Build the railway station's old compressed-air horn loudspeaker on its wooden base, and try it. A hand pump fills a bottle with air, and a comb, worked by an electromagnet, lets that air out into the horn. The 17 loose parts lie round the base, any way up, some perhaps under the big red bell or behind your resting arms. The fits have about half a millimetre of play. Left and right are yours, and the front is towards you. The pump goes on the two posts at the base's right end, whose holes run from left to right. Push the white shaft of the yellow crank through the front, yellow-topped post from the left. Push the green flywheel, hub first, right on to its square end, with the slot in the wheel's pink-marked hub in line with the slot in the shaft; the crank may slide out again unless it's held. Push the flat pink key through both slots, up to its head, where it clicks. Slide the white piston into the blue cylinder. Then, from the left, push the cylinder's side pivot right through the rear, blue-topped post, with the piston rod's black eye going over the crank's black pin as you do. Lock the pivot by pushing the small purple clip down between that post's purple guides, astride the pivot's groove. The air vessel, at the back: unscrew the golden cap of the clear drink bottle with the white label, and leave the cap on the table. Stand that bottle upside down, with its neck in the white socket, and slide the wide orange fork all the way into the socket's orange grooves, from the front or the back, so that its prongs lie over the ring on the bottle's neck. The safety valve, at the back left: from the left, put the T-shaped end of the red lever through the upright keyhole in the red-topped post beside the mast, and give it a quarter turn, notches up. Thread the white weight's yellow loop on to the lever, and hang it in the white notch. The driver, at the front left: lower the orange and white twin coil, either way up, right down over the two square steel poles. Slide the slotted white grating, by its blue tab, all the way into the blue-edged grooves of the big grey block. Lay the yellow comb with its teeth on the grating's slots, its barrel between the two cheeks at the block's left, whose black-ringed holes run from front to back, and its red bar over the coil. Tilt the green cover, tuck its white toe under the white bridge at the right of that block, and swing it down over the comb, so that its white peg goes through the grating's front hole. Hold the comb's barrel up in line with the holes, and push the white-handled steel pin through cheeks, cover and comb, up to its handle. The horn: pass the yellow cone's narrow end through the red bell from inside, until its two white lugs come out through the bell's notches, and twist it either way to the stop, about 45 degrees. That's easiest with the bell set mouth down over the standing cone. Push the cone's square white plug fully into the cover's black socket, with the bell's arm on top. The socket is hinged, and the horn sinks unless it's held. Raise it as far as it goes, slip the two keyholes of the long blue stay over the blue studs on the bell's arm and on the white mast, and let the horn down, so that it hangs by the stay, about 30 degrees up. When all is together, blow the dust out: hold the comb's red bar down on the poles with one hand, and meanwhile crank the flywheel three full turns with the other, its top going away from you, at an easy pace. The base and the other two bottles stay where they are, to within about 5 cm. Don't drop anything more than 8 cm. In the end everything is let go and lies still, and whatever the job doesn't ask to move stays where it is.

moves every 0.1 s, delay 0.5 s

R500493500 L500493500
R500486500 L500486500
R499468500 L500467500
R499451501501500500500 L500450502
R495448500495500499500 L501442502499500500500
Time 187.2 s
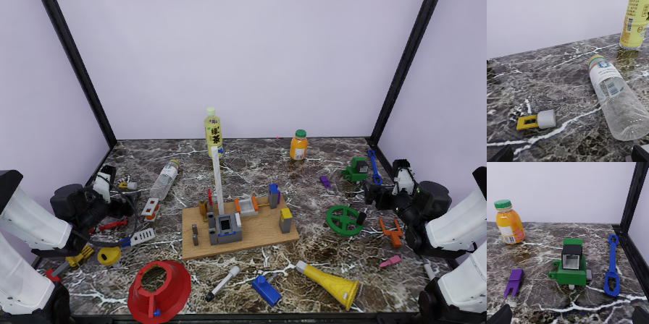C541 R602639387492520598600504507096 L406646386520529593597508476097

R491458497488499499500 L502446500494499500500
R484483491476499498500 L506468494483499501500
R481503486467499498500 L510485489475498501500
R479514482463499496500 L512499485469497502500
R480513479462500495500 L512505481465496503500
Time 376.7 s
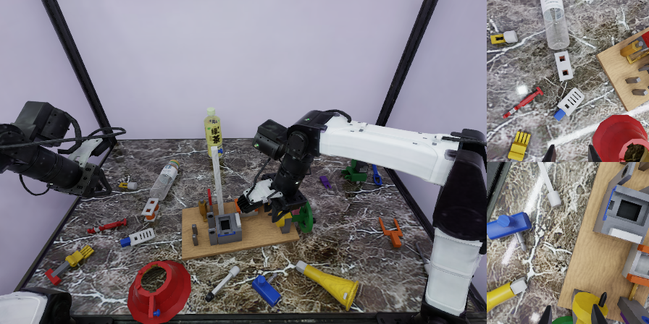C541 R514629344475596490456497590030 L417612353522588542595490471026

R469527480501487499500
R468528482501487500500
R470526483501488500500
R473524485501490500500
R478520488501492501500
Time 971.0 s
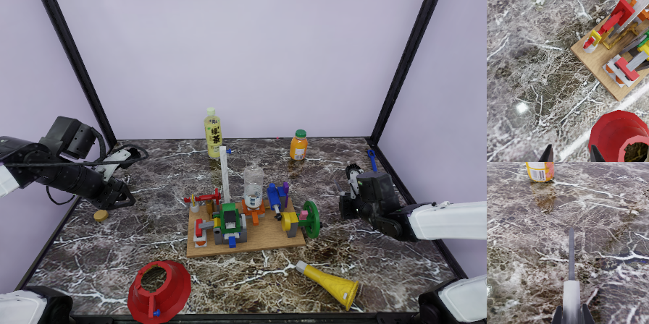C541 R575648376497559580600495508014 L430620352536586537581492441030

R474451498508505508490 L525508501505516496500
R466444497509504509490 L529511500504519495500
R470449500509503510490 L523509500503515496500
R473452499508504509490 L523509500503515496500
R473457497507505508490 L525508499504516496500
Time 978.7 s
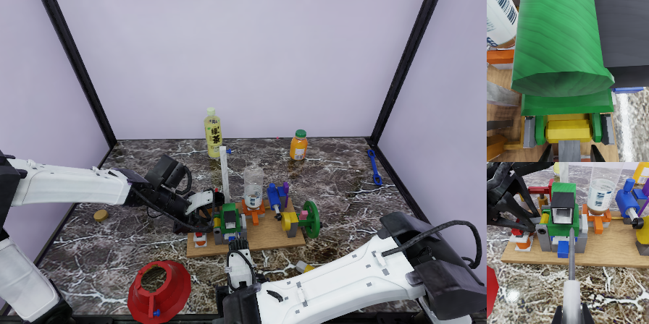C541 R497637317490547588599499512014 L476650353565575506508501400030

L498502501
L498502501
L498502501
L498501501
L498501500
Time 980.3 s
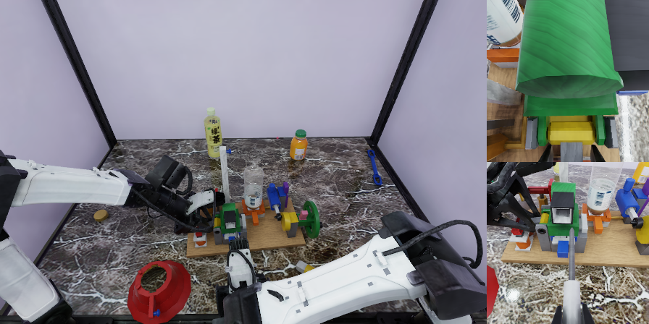C541 R497637317490547588599499512014 L477650353565576508511501401026

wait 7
L500499499499500502490
L500498499499500504490
L500497499499500506490
L499496500500499508490
L499496500500499508490
L499496500500499507490
L499496500500499506490
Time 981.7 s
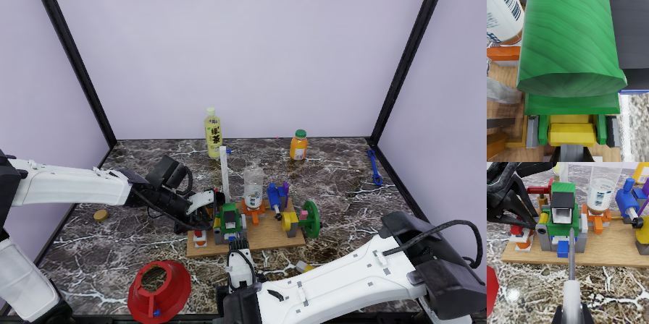C541 R497637317490547588599499512014 L476650354563577508511501401016

L499497501500499503490
L499497501
L500498500
L500498500
L500498501
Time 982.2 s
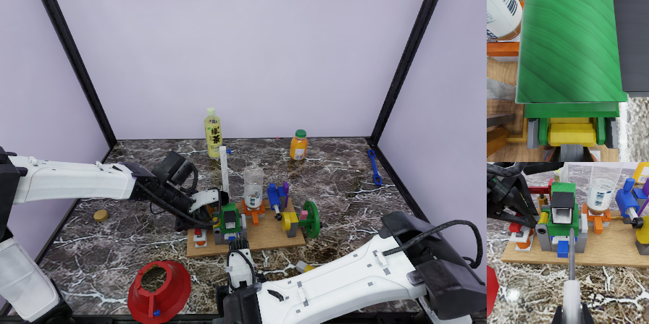C541 R497637317490547588599499512014 L476649353556582507511501401016

L499498501
L499498501
L500498501
L500498501
L500498501
L500498501
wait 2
L501498500
L503497500
L503497501
L502497501
L502497501
L502497501
L503497501
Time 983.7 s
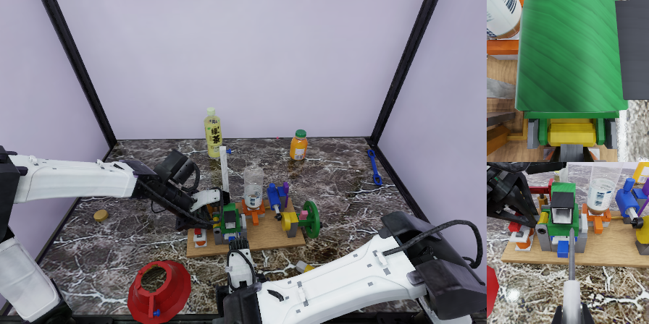C541 R497637317490547588599499512014 L476649353555583507512501401016

L503497501
L503497501
L502498501
L502498501
L503498501
L503498501
L503498501
L502498501
L502498502501501497490
L501498503501500496490
L502498502501500494490
L503498502502500493490
L502498501502500493490
L502497501501500494490
L501497501501500495490
L501497501501500496490
L501497501501500496490
L501497501501500496490
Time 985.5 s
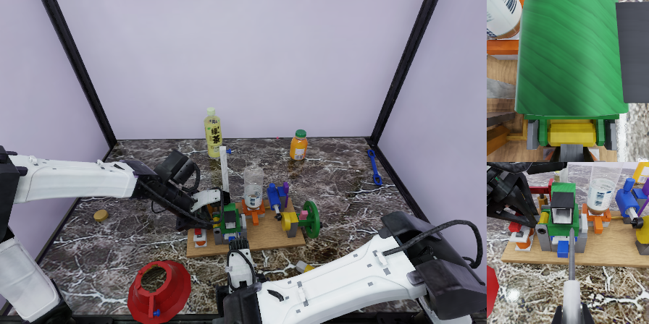C541 R497637317490547588599499512014 L476649353555583508512501401016

L501496501501500497490
L502496501
L503496501
L502498501
hold
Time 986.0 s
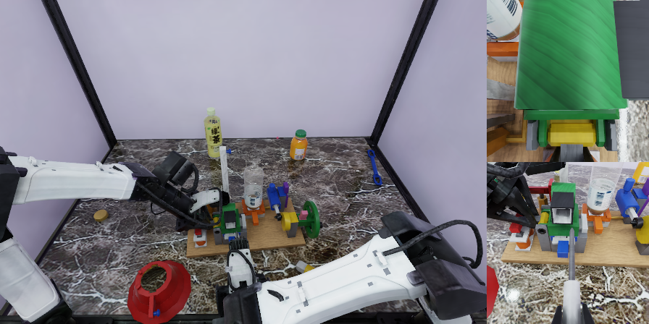C541 R497637317490547588599499512014 L476649353557582508512501401016

hold
hold
R500497494
R500493489
R493492486
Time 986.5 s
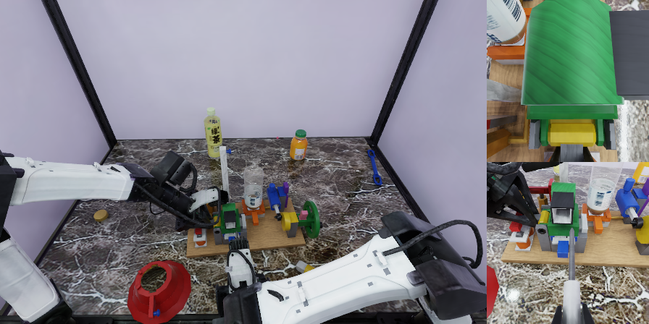C541 R497637317490547588599499512014 L477649353559580508512501401016

R486495484
R477510495501500497490
R474527505502500494490
R478534511503500492490
R484535514503500493490
R488530515502500496490
R491527513
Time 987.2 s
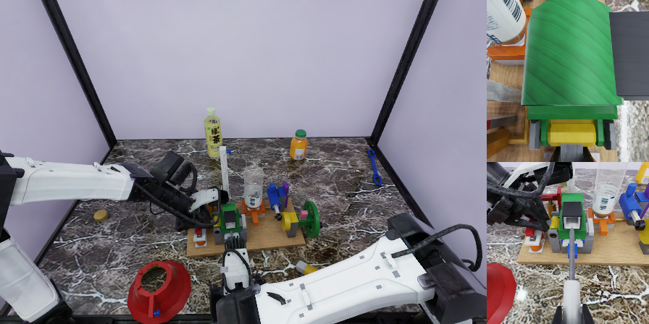C541 R493631313487547587599505512014 L477649353559580508512501401016

R493526511
R497527511502500496490
R500527512502500496490
R502525513502500496490
R503523514502500496490
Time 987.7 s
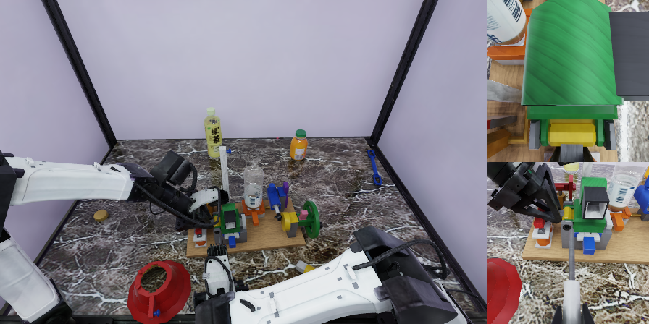C541 R486638315489547587599500513014 L477649353559580508512501401016

R501518511502500497490
R500513511502500498490
R499511511502500498490
R501511510502501497490
R502509509502501497490
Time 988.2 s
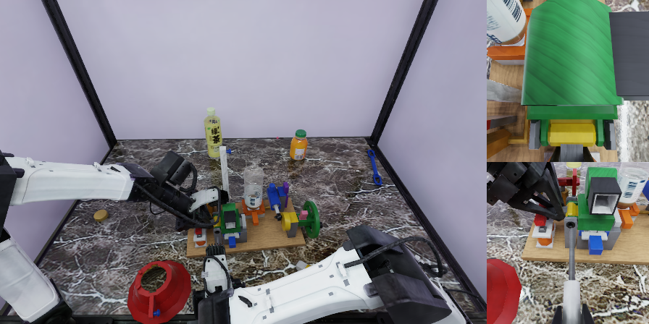C541 R485643317488547587599500513014 L477649353559580508512501401016

R502509507502501497490
R502509506502500497490
R501509506502500498490
R502509506502500498490
R502508505502501498490
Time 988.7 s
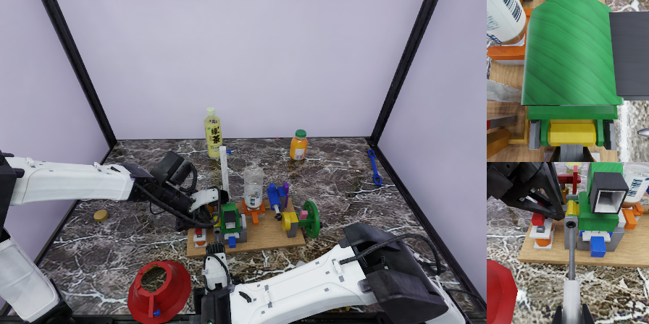C541 R485645320488547587599500513014 L477649353559580508512501401016

R502506504
R501504502
R500503501
hold
hold
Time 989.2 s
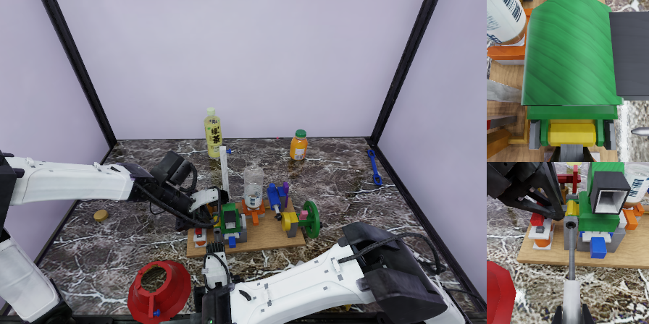C541 R485645320488547587599499513014 L477649353559580508512501401016

hold
hold
hold
hold
R497500501
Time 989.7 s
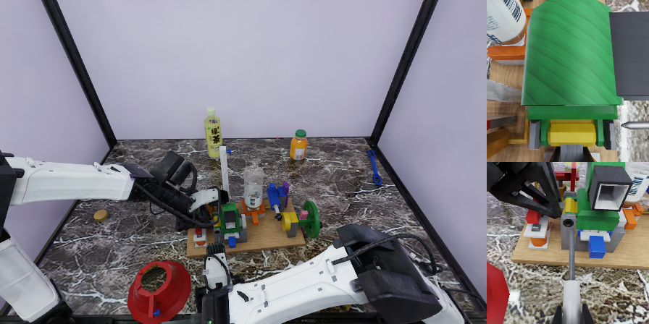C541 R485647321490546588599497513014 L477649353559580508512501401016

R495500503500501501490
R493500504
R495500504
R498499503
hold
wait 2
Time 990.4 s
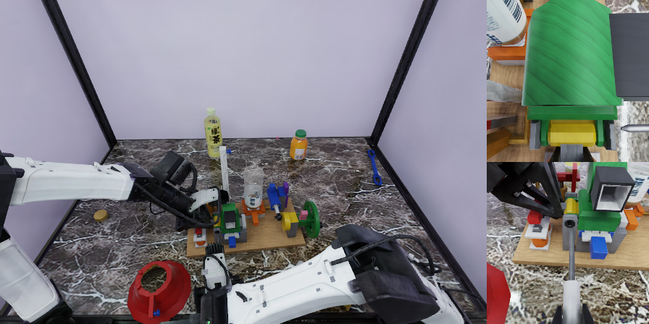C541 R484647322490546588599498513014 L477648354559580508512501401016

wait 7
R500498500499500501490
R500497500
R499497502499501502490
R499498503
R498498504
R498499505499502502490
R497499505
R497499505499502502490
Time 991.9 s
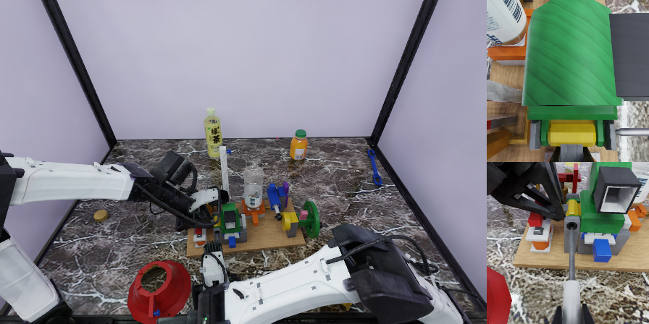C541 R484648323490546588599498512014 L477648354559580508512501401016

R498501504
R499501503
R499501503
R499501502
R499501502
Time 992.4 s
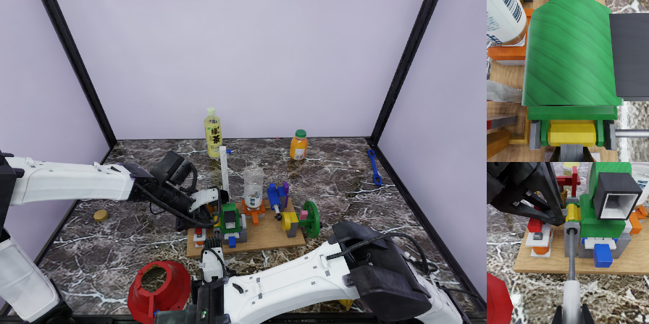C541 R483647324491546588599499510014 L477648354559580508512501401016

hold
hold
hold
hold
hold
R500499499
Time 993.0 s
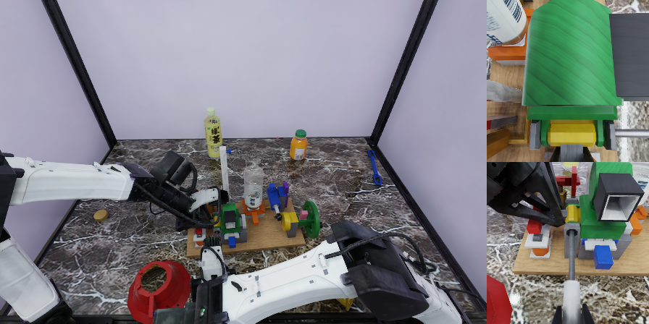C541 R483647325492546588600499510014 L477648354559580508512501401016

R500497500500500502490
R502497500
R503498500500500500490
R503500500
R504502500
R502502499
R500503499
R500502499
R498501499
R498500499500500501490
R499498499
R500497498
R501497498
R501498498
R501500498501499499490
R501500498
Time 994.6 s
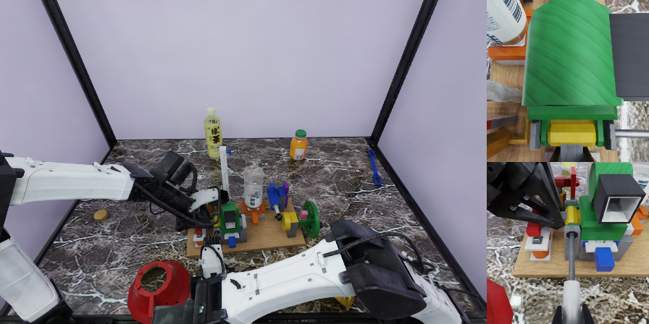C541 R482647326492546588600501509014 L477648354559580508512501401016

R501500498
R501500498
R501500498
R501500498
R501500498
R502500498
R502500499
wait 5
R501499502498499500490
R501499504497498499490
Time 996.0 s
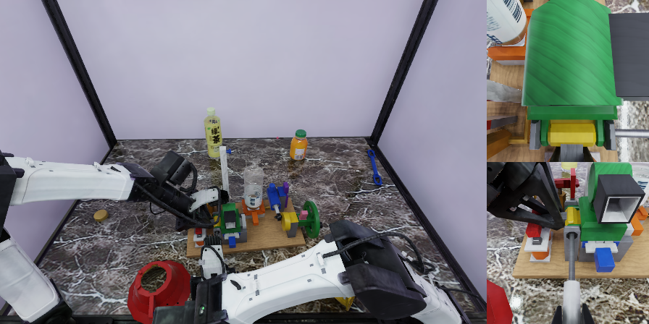C541 R483647326492545589600501509014 L477648354559580509512501401016

R500498506497498499490
R499497508495498500490
R498497509495499501490
R498497509495500502490
R497497509495501503490
R497497508495501504490
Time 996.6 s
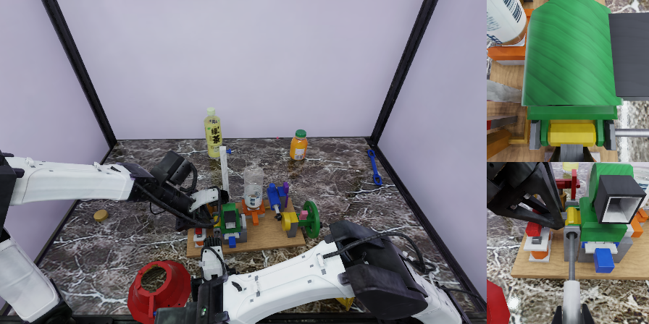C541 R483647326491544589599498510014 L477648354559580509512501401016

R497497506495501504490
R498498505495501504490
R498498505495501503490
R498497505495501504490
R498497505495501503490
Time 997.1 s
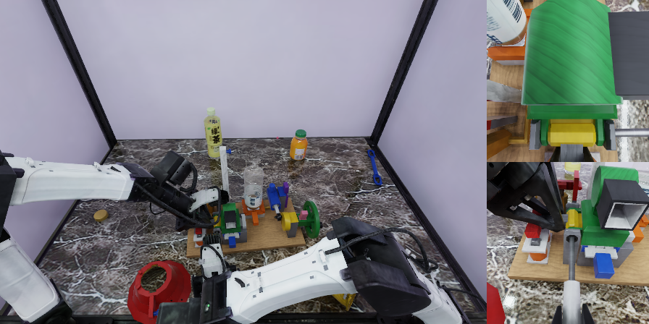C541 R483647328491544589599496512014 L477648354559580509512502401016

R498498505495501503490
R498499505496501503490
R498500504498501502490
R499500503
R499501502
R499501502
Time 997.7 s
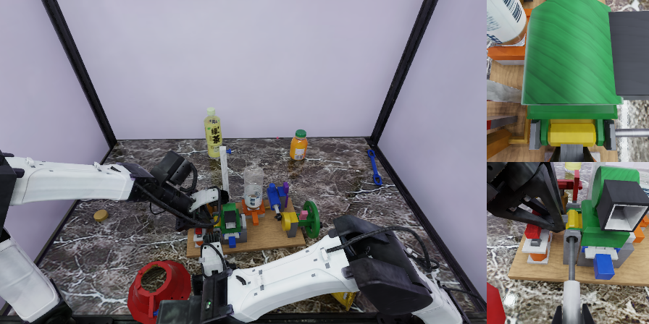C541 R483647328491546588599496513014 L477649354559580509512501401016

R499501502
R499501502
R499501502
R499501502
R499501502
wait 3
R500500497
R501500495
R501500495
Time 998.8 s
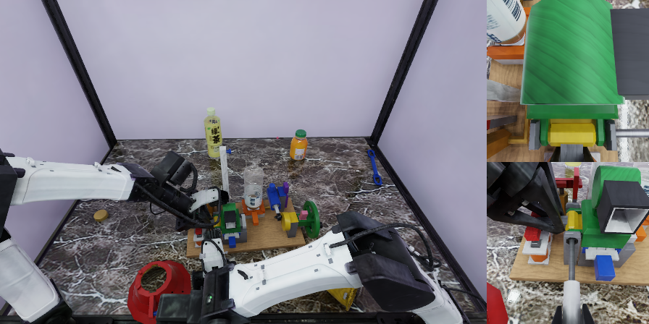C541 R483647328490548587599498512014 L477649354559581509512501401016

R501500495
R500500495 L500499500500500500515
R500500495 L500499500500500500515
R500500495 L500499500500500500513
R500500496
R501501498 L499501498
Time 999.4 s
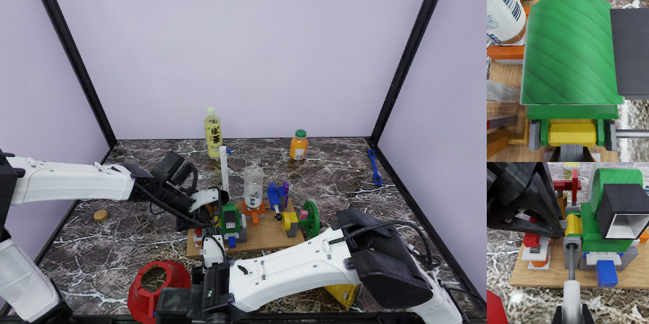C541 R482646330490548587599501511014 L477649354559581509512501401016

R501500498 L499501498
R501501498 L499501499
L499501498
L497499498
L495497498
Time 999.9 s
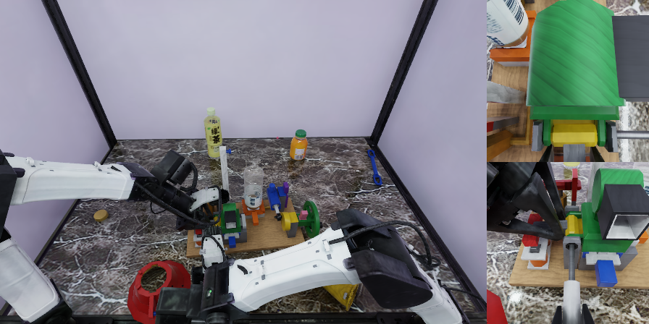C541 R482646330491549587599500511014 L477648354559580509512502401029

L490490497
L485484496
L483483496
L483484495
L489491494497501501500
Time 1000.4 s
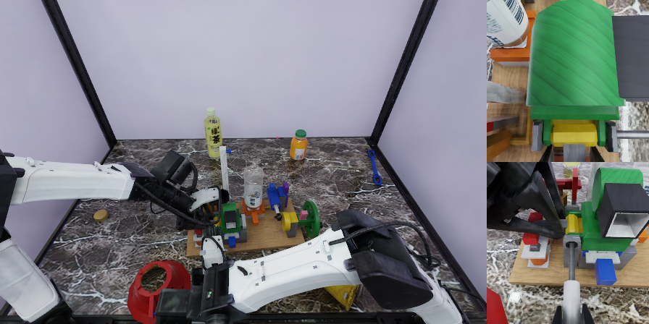C541 R483646330491549587599499511014 L477648354559580509512502401029

L493497494497502501500
L496500494497502501500
L497501495497502500500
L498500496497502500500
L499500496
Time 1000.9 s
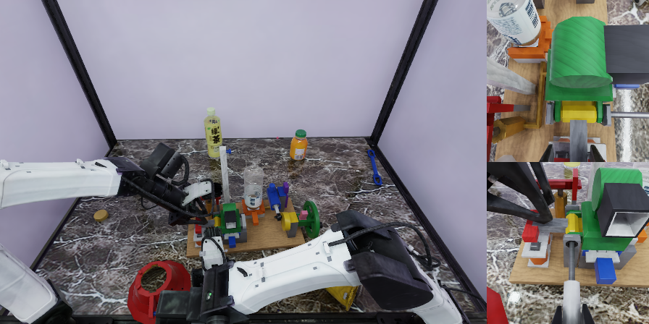C541 R483646329491548587599499511014 L473642354559580512515504401029

L499500497
L500500497
L500501498
hold
hold
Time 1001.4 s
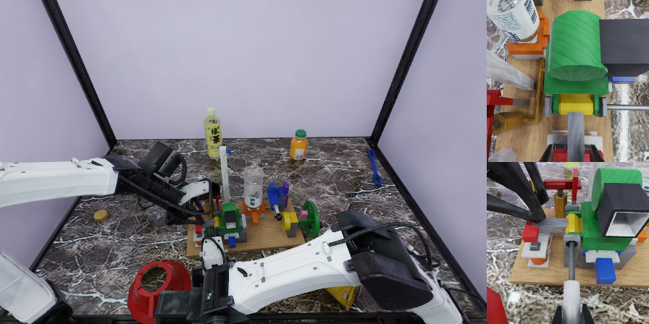C541 R483646329491548587599499511014 L472641354559580510514502401029

hold
hold
R499500502
R499500504
R498500506
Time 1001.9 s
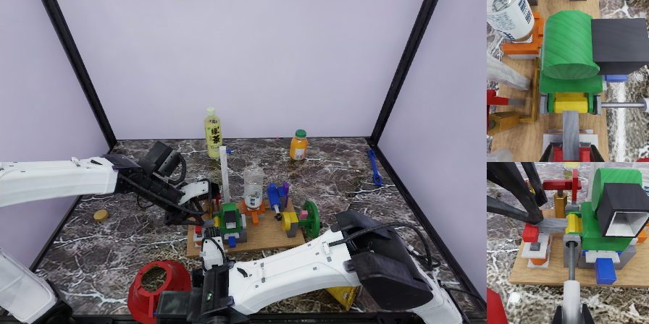C541 R483647329491548587599499511014 L472641353559580508513501401029

R498500509500500501490
R498500510
R498499512
R498499513
R498499512
R498498510
R499498507
R499498506
R499499504
R499498504
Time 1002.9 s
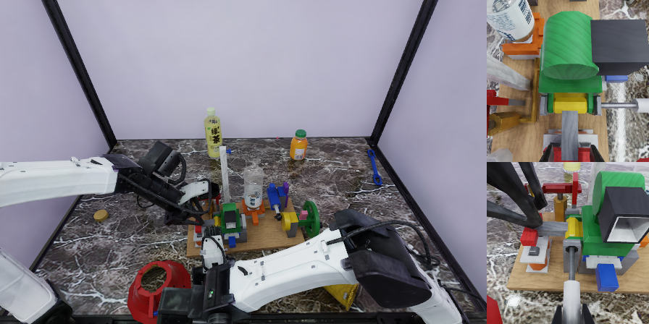C541 R482647332490546588599499511014 L472641353559580508513501401029

R499498504
R499498504
R499499502
hold
hold
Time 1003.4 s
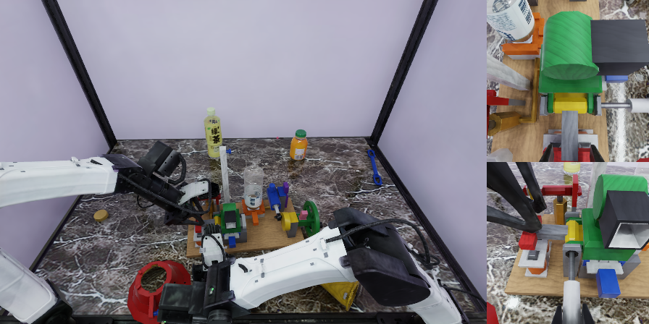C541 R482647333491545589599499511014 L472641353559580508513501401029

R500499498
R500499498
R500499498
R500499498
R500500498
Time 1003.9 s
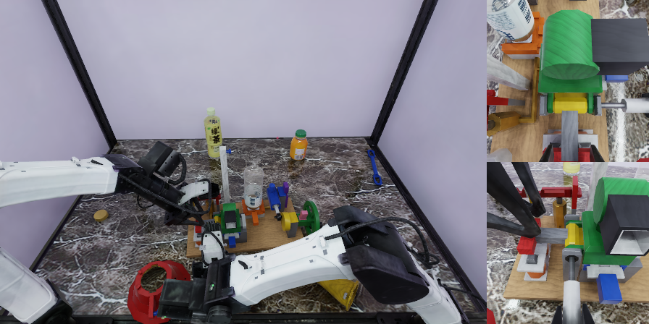C541 R482647334491545589599499511014 L472641353559580508513500401029

hold
R499500498
R499500501
R499499504
R499499507
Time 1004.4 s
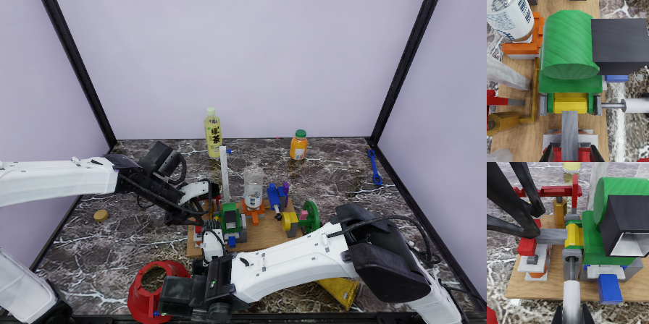C541 R482647334490547588599500511014 L472641353559580508513500401029

R499499509
R499499510
R499500510
R499500509
R499500507
R499500506
R499500505
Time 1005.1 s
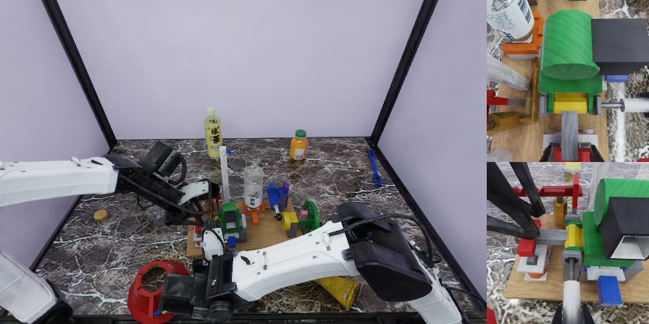C541 R482647335490548587599499512014 L472641353559580508513500401029

R500500504
R500500504
R499500504
R500500504
R500500504
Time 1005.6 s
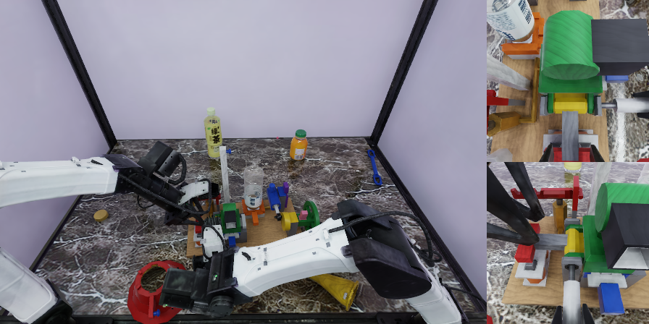C541 R482647337490548587599499512014 L472641353559580508513501401029

R500500503
hold
hold
hold
R500499501
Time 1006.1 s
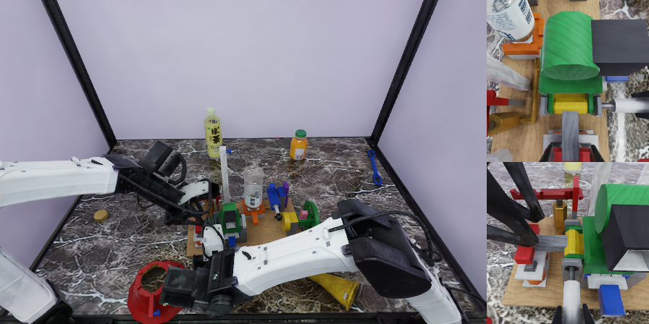C541 R482647338490548587599500511014 L472641353559580508513501401029

R499499504
R499499507
R498499509
R498499509
R498499508
R499499507
R499499506
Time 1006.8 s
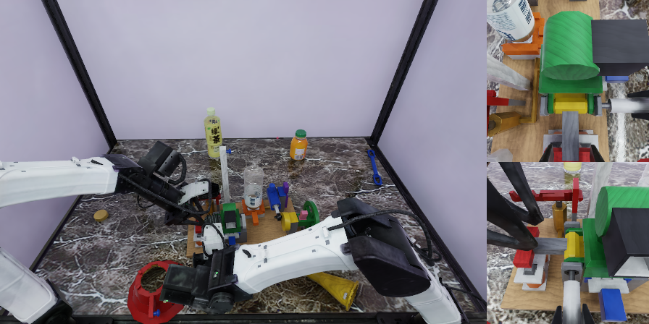C541 R482647338490548587599500511014 L472641353559580508513501401029

R499499505
R499499505
R499499504
R499499504
R499499503
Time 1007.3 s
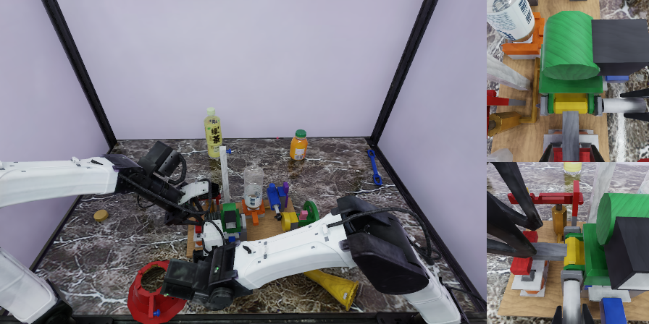C541 R482647340490548587599499512014 L472641353559580508513501401029

R499499503
R499499503
R499499503
R499499503
R499499503
R499499503
R499499503
R499499503501501502514
R499499503501501502514
R499499503501501502513
R499500498
R499501491
R499501491
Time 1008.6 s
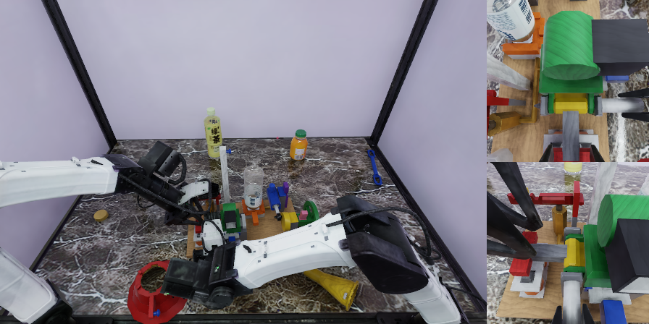C541 R481647340490548587599499512014 L472641353559580508513501401029

R499501492
R500501493
R501499492
R502498492500499498500
R503495489
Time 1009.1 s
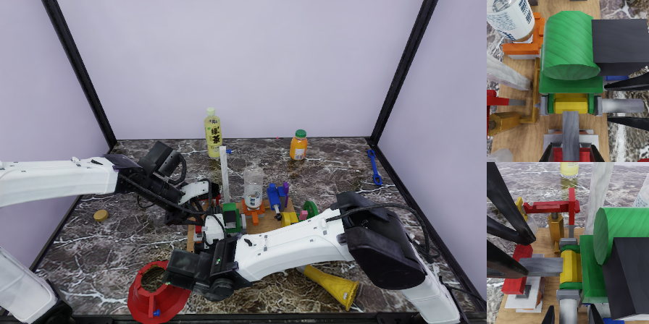C541 R482646344491547588600502509026 L472641353559580508513501401029

R502492487
R503490488
R502488490
R501486493501502502500
R500484494501502503500
